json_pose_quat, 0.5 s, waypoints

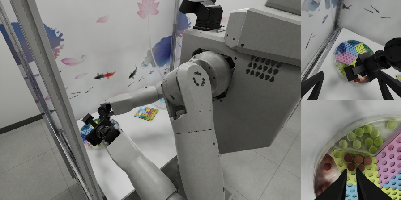R 493 322 39, 3 14 -99, 77 63 12, 15. L 386 403 230, 89 4 -46, 21 -92 34, 89. Camera -262 582 830, 63 -54 -56, -65 -76 0
{"right": {"position": [0.493, 0.322, 0.039], "rotation": [0.015, -0.425, -0.902, -0.071], "gripper": 0.015}, "left": {"position": [0.386, 0.403, 0.230], "rotation": [0.090, 0.835, 0.183, 0.511], "gripper": 0.089}}

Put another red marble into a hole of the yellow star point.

{"right": {"position": [0.492, 0.301, 0.056], "rotation": [0.009, -0.349, -0.934, -0.073], "gripper": 0.008}, "left": {"position": [0.386, 0.405, 0.231], "rotation": [0.087, 0.834, 0.184, 0.513], "gripper": 0.090}}
